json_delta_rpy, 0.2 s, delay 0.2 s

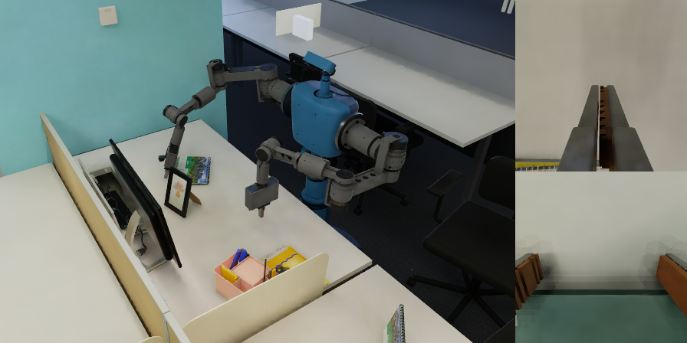R 547 -458 18, 28 -17 -94, -52 -85 0, 68. L 396 119 80, 0 -4 -100, -100 -3 0, 0. Camera 1211 1300 1269, -46 -68 -56, -83 56 0

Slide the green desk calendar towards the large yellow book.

{"right": {"position": {"x": -20.3, "y": 18.2, "z": -1.4}, "rotation": {"roll": 1.9, "pitch": 3.5, "yaw": 4.2}, "grip": 1.00}, "left": {"position": {"x": 0.4, "y": 0.2, "z": 0.7}, "rotation": {"roll": 0.2, "pitch": 0.0, "yaw": 0.0}}}
